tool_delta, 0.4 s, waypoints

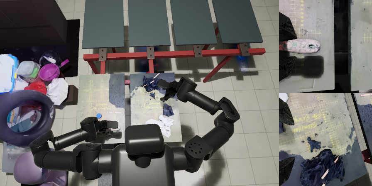R 180 1206 378, -34 94 9, 27 1 96, 70. L -212 1317 129, 26 97 1, 3 0 -100, 45. Camera 1337, 1 95 31, 100 -1 0

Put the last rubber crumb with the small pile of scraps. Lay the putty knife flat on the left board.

R499499501500500500499 L504501482500500500509
